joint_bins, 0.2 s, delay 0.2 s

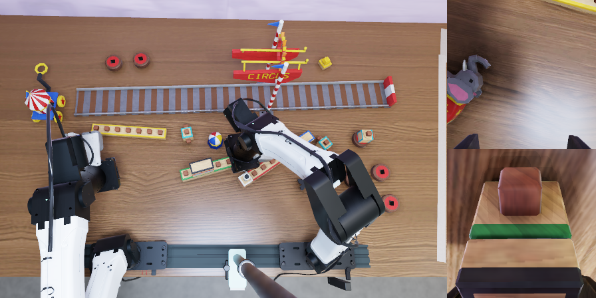R joints 33 108 64 -42 -15 108, 259 -29 39, -7 26 -96, -96 -27 0, 48. L joints 10 52 46 -59 0 0, 203 290 170, 42 7 -91, 19 -98 1, 48. Camera 40 21 912, 28 -2 -96, 0 -100 2

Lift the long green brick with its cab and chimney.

128 128 128 128 128 128 125 128 128 128 128 128 128 128
